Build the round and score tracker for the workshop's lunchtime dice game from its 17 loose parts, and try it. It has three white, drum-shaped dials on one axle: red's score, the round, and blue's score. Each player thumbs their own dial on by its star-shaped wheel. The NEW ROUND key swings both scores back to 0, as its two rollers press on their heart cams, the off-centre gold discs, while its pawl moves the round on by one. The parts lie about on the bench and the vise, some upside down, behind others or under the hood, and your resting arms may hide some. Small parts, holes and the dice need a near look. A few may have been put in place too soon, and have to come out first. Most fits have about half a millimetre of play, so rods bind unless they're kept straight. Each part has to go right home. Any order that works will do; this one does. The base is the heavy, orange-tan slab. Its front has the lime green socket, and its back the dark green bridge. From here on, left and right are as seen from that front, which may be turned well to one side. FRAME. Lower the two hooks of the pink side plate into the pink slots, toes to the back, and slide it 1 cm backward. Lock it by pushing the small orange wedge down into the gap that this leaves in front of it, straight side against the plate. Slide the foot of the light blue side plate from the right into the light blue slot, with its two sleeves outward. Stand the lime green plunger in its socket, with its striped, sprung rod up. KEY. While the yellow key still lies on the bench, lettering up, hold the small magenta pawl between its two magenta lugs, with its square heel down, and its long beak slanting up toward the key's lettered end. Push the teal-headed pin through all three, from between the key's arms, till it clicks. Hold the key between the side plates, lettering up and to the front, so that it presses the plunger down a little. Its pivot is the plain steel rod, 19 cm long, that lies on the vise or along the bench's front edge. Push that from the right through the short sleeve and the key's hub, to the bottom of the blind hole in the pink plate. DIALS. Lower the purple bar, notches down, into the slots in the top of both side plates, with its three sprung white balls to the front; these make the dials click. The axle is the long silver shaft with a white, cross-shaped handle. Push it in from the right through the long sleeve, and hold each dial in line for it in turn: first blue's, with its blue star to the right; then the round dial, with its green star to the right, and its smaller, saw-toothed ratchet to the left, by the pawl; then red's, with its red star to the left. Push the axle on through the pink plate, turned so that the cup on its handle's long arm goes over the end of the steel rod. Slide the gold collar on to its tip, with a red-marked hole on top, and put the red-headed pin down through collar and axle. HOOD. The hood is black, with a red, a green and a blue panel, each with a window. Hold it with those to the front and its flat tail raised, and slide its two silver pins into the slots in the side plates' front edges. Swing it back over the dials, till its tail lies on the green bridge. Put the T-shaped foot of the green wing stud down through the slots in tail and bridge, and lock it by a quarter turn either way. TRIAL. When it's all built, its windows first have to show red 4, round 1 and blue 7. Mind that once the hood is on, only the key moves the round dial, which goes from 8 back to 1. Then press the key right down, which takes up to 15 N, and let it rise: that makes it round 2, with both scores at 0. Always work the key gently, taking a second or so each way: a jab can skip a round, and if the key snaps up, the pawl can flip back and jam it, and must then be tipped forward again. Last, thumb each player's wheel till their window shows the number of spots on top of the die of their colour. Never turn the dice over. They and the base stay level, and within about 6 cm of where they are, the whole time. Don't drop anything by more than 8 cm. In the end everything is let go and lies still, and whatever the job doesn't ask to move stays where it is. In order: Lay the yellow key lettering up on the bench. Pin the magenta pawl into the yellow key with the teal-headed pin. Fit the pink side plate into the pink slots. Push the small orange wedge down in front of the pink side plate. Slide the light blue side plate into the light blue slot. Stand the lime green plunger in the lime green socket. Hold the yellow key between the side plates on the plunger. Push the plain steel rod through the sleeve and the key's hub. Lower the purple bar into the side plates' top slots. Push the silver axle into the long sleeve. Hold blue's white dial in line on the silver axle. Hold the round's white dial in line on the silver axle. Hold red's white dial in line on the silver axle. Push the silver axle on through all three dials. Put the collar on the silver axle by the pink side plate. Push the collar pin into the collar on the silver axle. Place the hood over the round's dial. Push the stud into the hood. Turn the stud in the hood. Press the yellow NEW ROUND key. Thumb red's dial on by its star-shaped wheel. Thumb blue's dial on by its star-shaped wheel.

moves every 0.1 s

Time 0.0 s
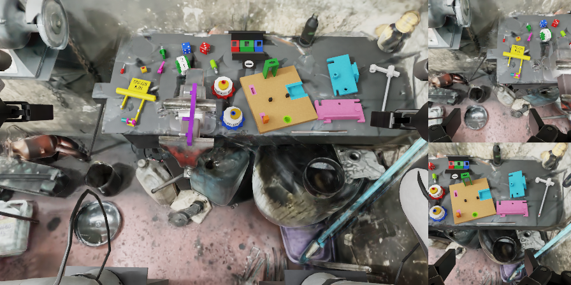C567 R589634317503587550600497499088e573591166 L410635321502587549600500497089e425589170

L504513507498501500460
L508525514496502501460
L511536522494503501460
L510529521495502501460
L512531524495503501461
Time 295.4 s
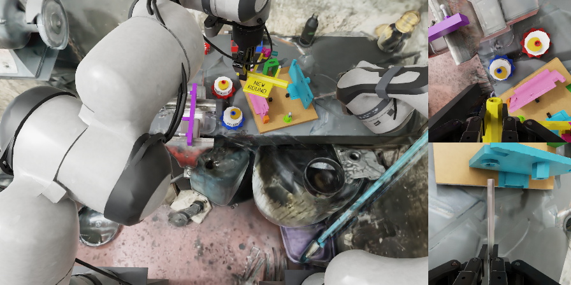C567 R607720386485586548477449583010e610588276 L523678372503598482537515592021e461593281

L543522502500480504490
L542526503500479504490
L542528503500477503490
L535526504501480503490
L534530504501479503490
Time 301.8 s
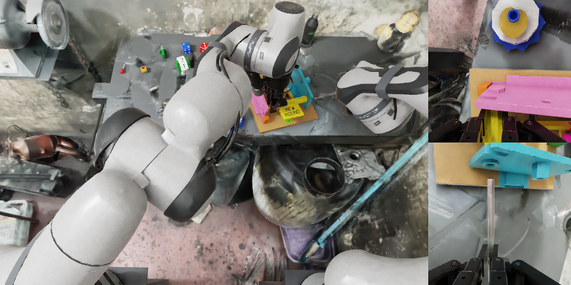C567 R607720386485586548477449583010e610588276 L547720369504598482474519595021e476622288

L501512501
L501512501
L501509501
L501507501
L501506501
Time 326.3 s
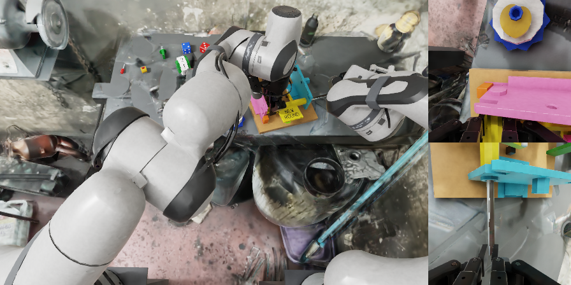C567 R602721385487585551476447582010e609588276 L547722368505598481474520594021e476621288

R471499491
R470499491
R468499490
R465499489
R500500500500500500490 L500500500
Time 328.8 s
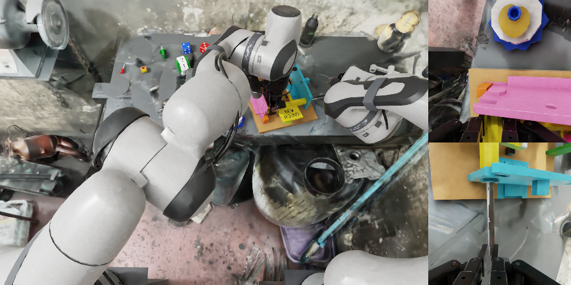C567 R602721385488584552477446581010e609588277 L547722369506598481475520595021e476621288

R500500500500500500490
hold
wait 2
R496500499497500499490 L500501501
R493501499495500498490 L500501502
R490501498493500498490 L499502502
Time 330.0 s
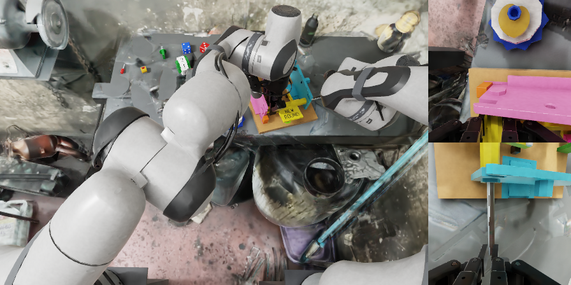C567 R602721385492591540474460588010e597584279 L547722369506598481475520595021e476621288

R485502497503500502490 L499503503
R486502497512500505490 L499503503
R486502498517500506490 L499503503
R485502498519500506490 L499503503
R485502499520499506490 L499503503
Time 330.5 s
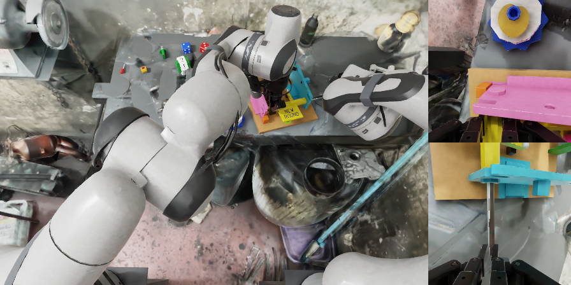C567 R602721385489585552477447582010e608587277 L547722369506598481475520595021e476622288

R485501499521499506490 L499503503
R486501499521499506490 L500503503
R486502499510499503490e525520499 L500503503
R486502499498499500490e487495506 L500502503
R486502498488499497490 L499502503
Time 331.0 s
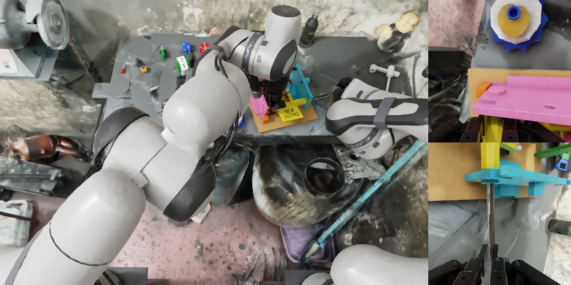C567 R602721385485575564480434572010e622596274 L547722369506598481475520595021e476622288

R486502498482499495490 L499503503
R486502498484499495490 L499503503
R486502498489500497490 L499503503
R486503497494500499490 L499503503
R486503497497500500490 L499502503
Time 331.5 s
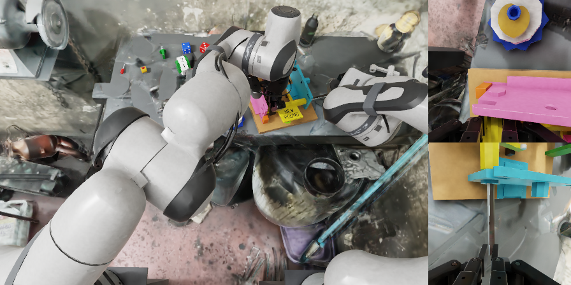C567 R601720385488583554476445580010e610588276 L547722369506598481475520595021e476622288

R487503498 L499501503
R487503498 L499501503
R487503498 L499501503
R487503498 L499501503
R489501497 L499501503
R491500497 L499501503
R494498497 L499501503
R496496497 L499501503
R497495496 L499501503
R497495496 L499501503
R497495496 L499501503
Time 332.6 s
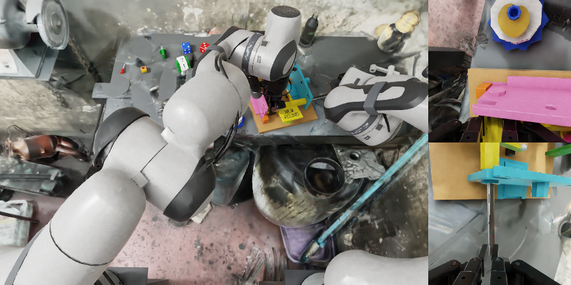C567 R601720385488584553476445580010e610588276 L547722369506598481475520595021e476622288

R494495496 L499501503
R491495495 L499501503
R490495495 L499501503
R487495494 L500501503
R485495493 L500501503
R483495493 L500501503
R481495492 L500501503
R478495491 L500501503
R477496491 L500501503
R474496490 L500501503
R473496490 L500500503
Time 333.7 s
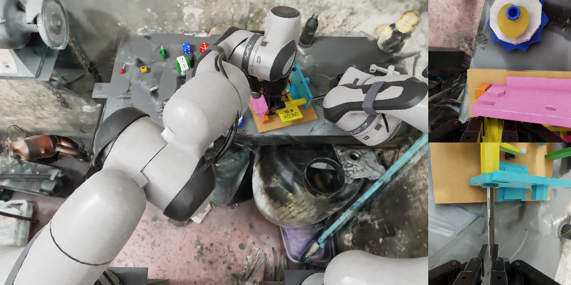C567 R600720384488584553476446581010e609587276 L547723369506598481475520595021e476622288

R474497491 L500500503
R473497491 L500499502
R473497491 L500499502
R474497491 L500499502
R474497491 L500499502
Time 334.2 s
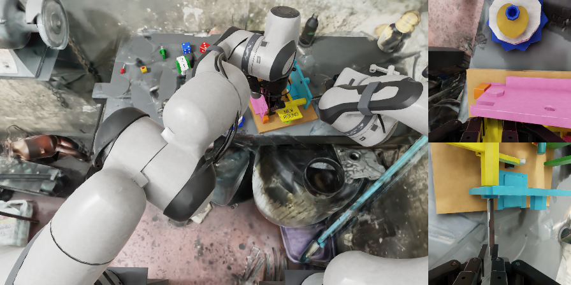C567 R597720383488584552477446581010e607586276 L547723369506598481474520595021e476622288

R474497491
R475498492
R475498492
R474498492
R476498492
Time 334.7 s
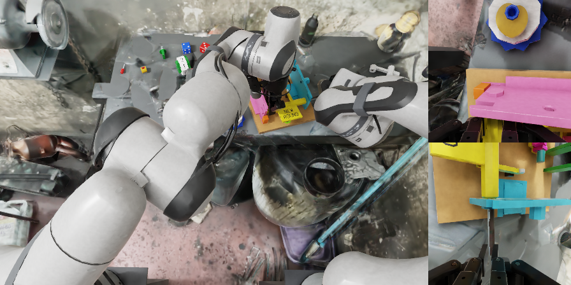C567 R594720382487584552477446581010e605585276 L547723369506598481474520595021e476622288

R475498492
R475498492
R476498492
R476498492
R476498492
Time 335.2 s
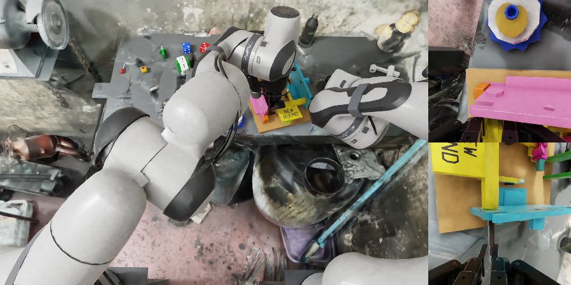C567 R590720381487584552477446581010e604585277 L547723369506598481474520595021e476622288

R477498493
R477498493
R477499492
R478499493
R480499493
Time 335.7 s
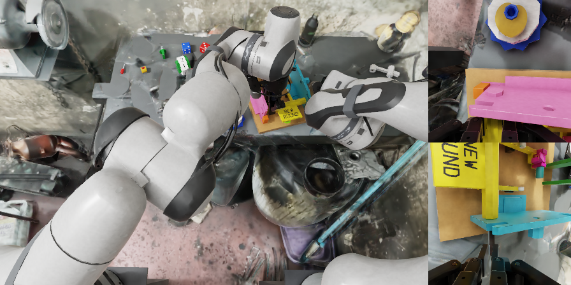C567 R588719380487584552477446581010e602584277 L547723369506598481474520595021e476622289

R482499494
R483499494
R484499495
R484499495
R484499495
R484499495
R484499495
R484498495497501499491 L500498500
R484498495493501497491 L500497500
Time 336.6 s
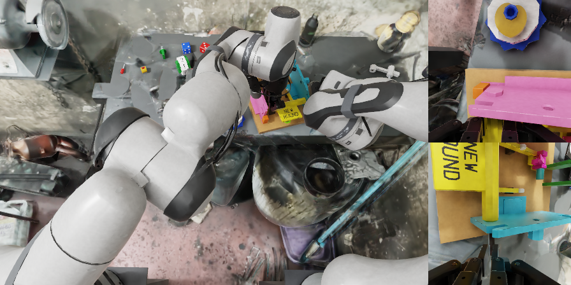C567 R587719380488585551477447582010e600584277 L547723369506598482474519595021e476622289

R484498495489500497491 L500497499
R484498495487500496491 L500497499
R485498495494499499491 L500497499
R486498495502499501491 L500497499
R489499496508500503491 L500497499
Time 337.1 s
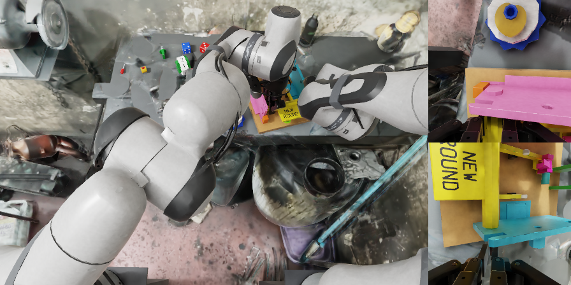C567 R585719380490589544476455586010e592581278 L547723370506598482474519595021e476622289

R493498497512499503491 L500498499
R496498498514499503491 L500498498
R495498498515499502491 L500498499
R495498498515499502491 L500499499
R495498498515499502491 L499499498
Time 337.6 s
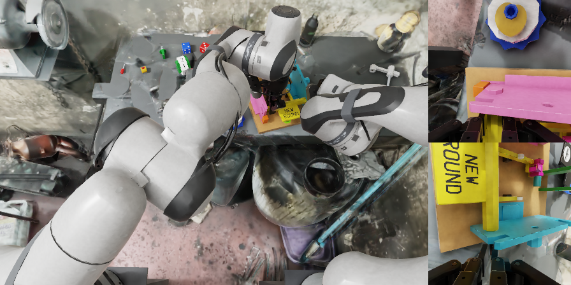C567 R585719379486581556479442579010e605586277 L547723370506598482474519595021e476622289

R495498498508499500491 L499499499
R495498499500499498491 L499499499
R495497498494499496491 L499499499
R495497499490499495491 L499499499
R495497499492499495491 L499499499
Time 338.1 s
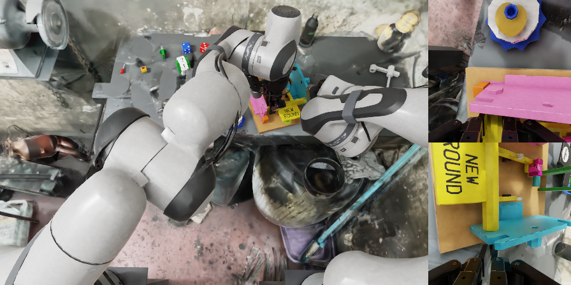C567 R584720380486582555479443579009e606586277 L547723370506598482474519595021e476622289

R495497498495499496491 L499499499
R495498498498499497491 L499499498
R495498498 L500499498
R495498498 L500499498
R495498498 L500499498
R495498498 L500499498
R495498498 L500499498
R495498498 L500499498
R495498498 L500499498
R495498498 L500499498
R495498498
R495498498
R495498498
R495497498
R495498498
R495498498
R495498498
R495498498
R495498498
R495498498
R495498498
R495498498
R495498498
R495498498
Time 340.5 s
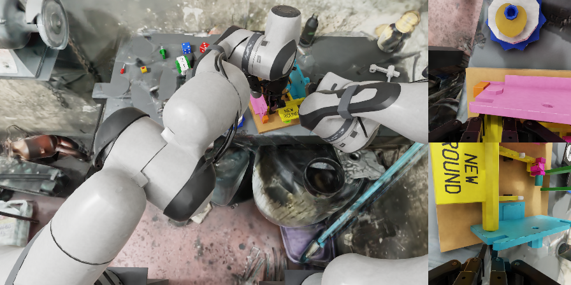C567 R584720380487584553478445581009e602584278 L547723370506598482474519595021e476622289

R497499499500500499491 L500499499499501500516
R500500500500500500491 L500499499499501500516
R499500500 L500498500500500500516
R499500500 L500498504501499500509
R499500500500500500515 L499487508
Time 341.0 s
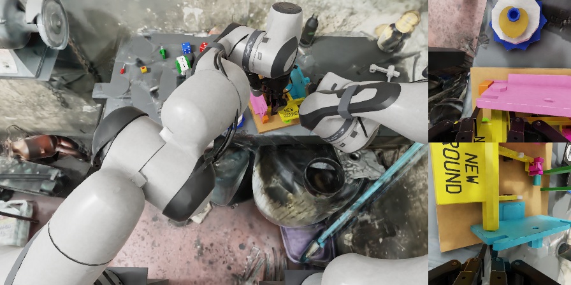C567 R584720380487584553478445581009e602585278 L547720369506598481475520595037e475621288

R499500500500500500515 L497476510
R499500500500500500515 L496478510
R501496501501500500506 L496472512
R503492501 L496469512
R503491501 L497466513502498502500
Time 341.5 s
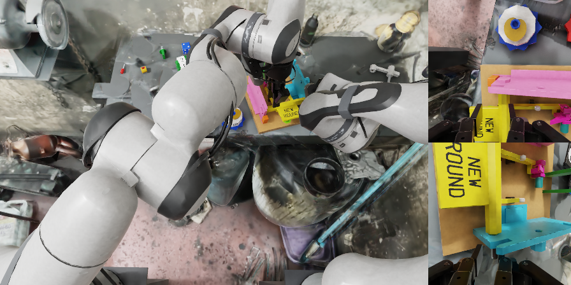C567 R584720379486584552479446581024e602585277 L547707369507598479476522595038e474617288

R505482494 L497478512502498502500
R505475488 L497491512503498502500
R505476487 L498504511503497503500
R507472487501500497500 L498511509503497503500
R506471487500499496500 L498513509502497503500
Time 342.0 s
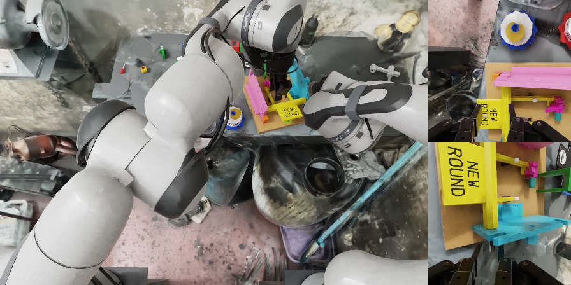C567 R584716377485583553480445581024e604582273 L546700370507598480476522595038e472615288

R505470489500499497500 L498513509503497503500
R504471489500500497500 L499512509502498503500
R505474490500501497500 L501510508502498502500
R505478490500501497500 L503506508
R504481491 L503503506
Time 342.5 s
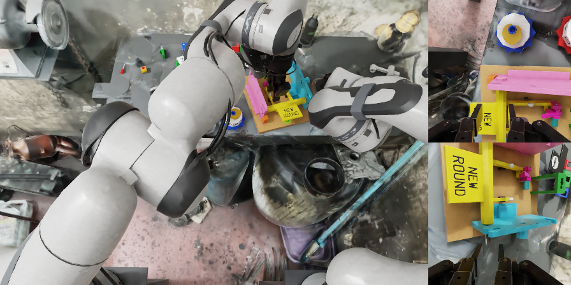C567 R585709376485583553478445580024e602577268 L546703372505598481473520594038e473617289

R504481492 L502500504
R504482492 L501498502
R504483493 L500498500
R504486494 L499498499
R504488494 L499499498
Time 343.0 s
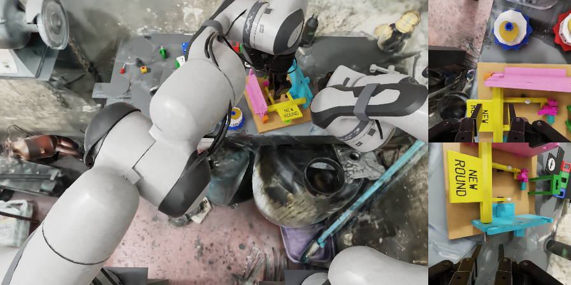C567 R585706375485583553478445580024e601575265 L546703373505598482473519595038e473619289

R504490495 L499500498
R504491496 L499500497
R504491496 L499500497
R503491497 L499500497
R503492497 L499500498
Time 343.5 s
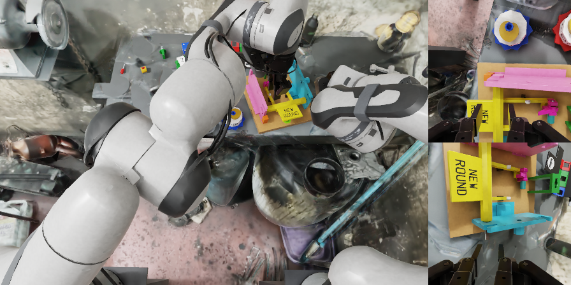C567 R585705374486583553479445581024e600575264 L546703373505598482473519595038e473619289

R502494497 L499500498
R501497498
hold
hold
R499501501
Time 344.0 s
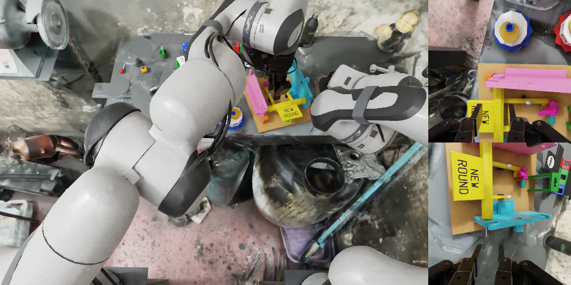C567 R586703373488584553478445581024e597573262 L546703373505598482473519594038e473619289

R499501502
R500501502
R500501502
R500501502
R500501502
R500501502
R500501502
R500501502
R500501502
R499501502
R499501502
R500500502
R500500502
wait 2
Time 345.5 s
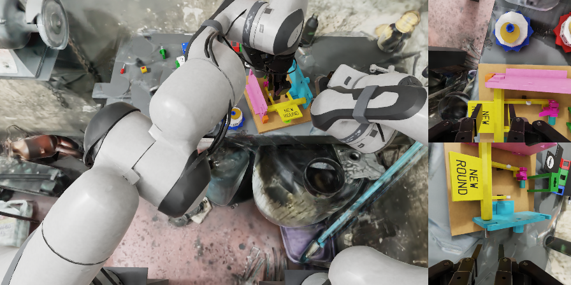C567 R586704374487584553479445581024e598573262 L546703372505598481473519594038e473618289

hold
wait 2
L494492500500507498495
L488483499499514496495
L481476498498520493500
L475471497497523492500
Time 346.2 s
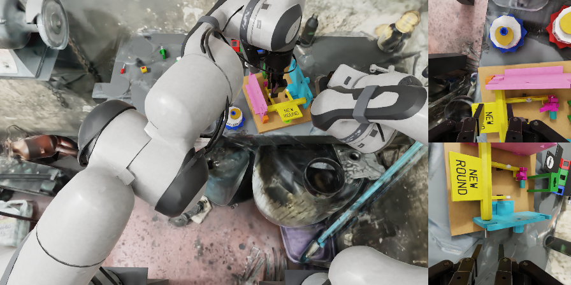C567 R586704374487584553479445581024e598573263 L544699373506598481486520597033e472615289

L471471494496524492500
L470473492496525491500
L470476490496525491500
L470478490496526491500
L469481490496526492500
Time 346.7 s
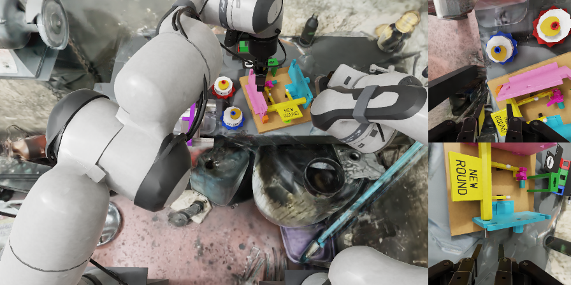C567 R586704374487584553479445581024e598573263 L533689371509596475518523596033e465605288

L469482490496526492500
L469484491496526491500
L468485492496526491500
L468486493497526491500
L467487494497526491500
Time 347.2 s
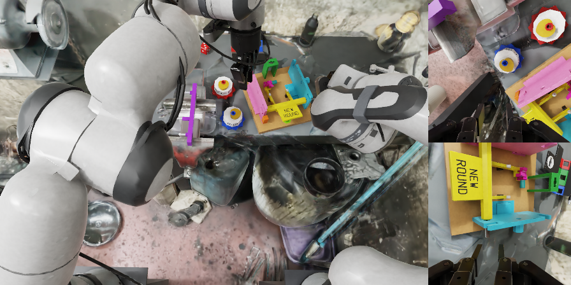C567 R586704374487584553478445581024e598573263 L522684369509594468550524583033e459599288

L468488494497526491500
L468489494497525490500
L468491494497525490500
L468492495497525490500
L468493495497525491500
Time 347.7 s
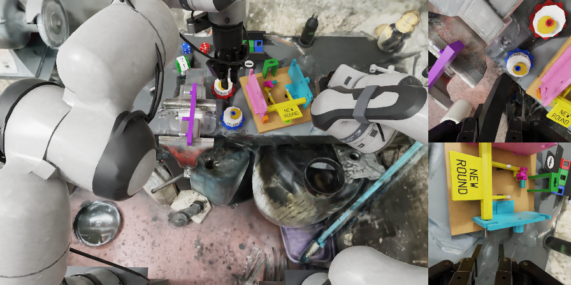C567 R586704374487584553478445581024e598573263 L510681366507592462575520562033e454595288

L469493495497525491500
L471494496497524491500
L473495497497523491500
L475496498497522491500
L477496498498520492500
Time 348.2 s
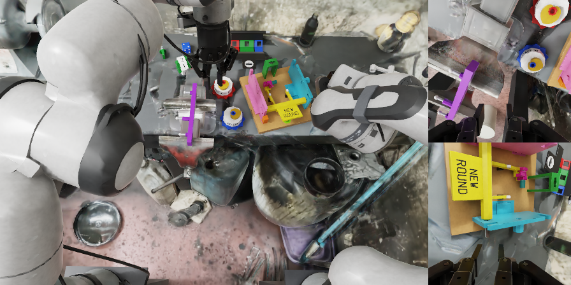C567 R586704374487584553478445581024e598573263 L500680364504590457592514537033e450593288

L479496499498519492500
L480496499498518492500
L480496499498518493500
L481497499498517493500
L486497500498513494500
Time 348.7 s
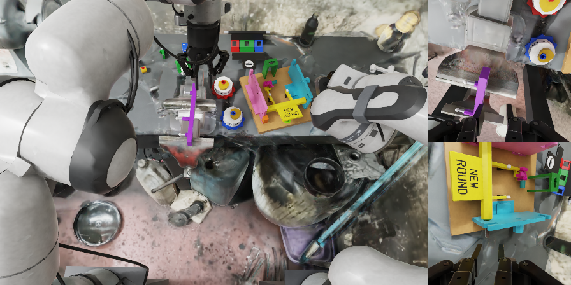C567 R586704374487584553478445581024e598573263 L493680363500589454598508516033e448592288

L488497501498511494500
L489497501499511495500
L488497501499511495500
L488497501499511495500
L488497501498511495500
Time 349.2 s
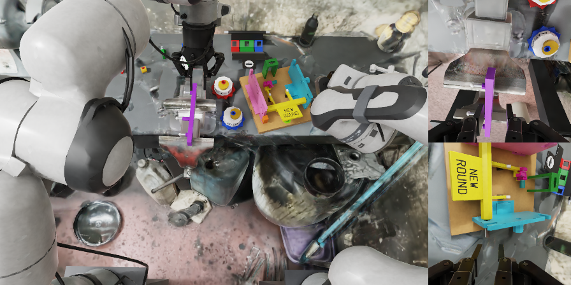C567 R586704374487584553478445581024e598573263 L489680362498588453600504502033e447592288

L488497501498511495500
L491497502499508496500
L494498503499505496500
L496497503500503497500
L497497503
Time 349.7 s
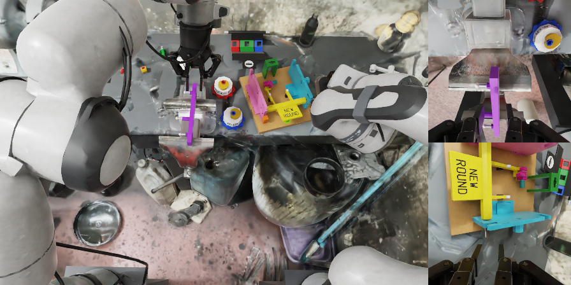C567 R586704374487584553478445581024e598573263 L487680362496588452600501495033e446591288

L498497504
L498498504
L498498504
L498499504
L500500503
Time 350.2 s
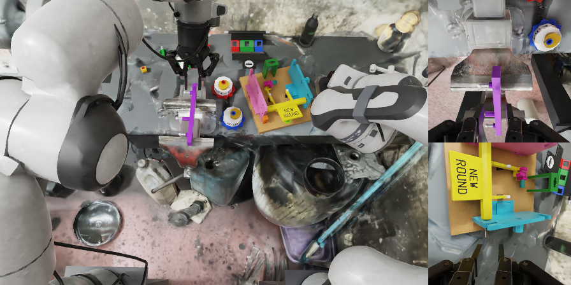C567 R586704374487584553478445581024e598573263 L486679362497588452600500494033e445591289

L501500502
L502500502
L502500502
L501500502
L501500502
L501501502
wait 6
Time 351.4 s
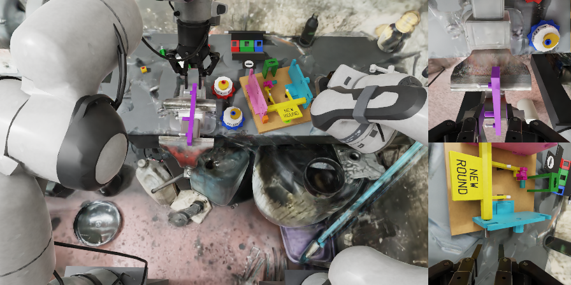C567 R586704374487584553478445581024e598573263 L486679363498588452600499494033e445591289

hold
hold
hold
hold
hold
